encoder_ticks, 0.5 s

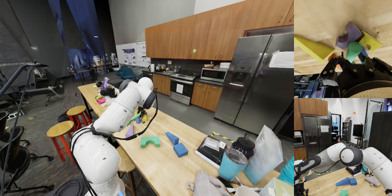R joints -9 57 33 -77 -9 112 -126, 619 239 41, -35 25 -90, -57 -82 -1, 63. Camera -103 -315 688, 77 47 -44, 50 -86 -5
1945,2692,2422,1172,1945,3321,609,63

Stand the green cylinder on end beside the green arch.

1942,2685,2423,1163,1946,3323,611,10
